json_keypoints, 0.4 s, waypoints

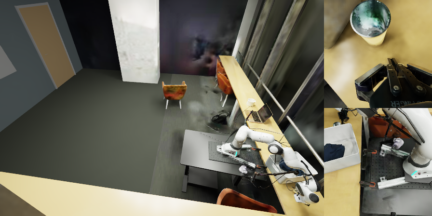R 612 -414 10, 24 36 -90, 80 -60 -2, 8. Camera -586 -1396 1734, -21 75 -63, 96 27 0
{"arm": {"points": [582.3, -457.5, 117.7, 600.4, -405.8, 9.9, 622.9, -422.9, 9.3]}}

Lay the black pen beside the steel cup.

{"arm": {"points": [585.3, -469.4, 114.1, 611.3, -419.1, 7.8, 627.2, -431.2, 7.8]}}
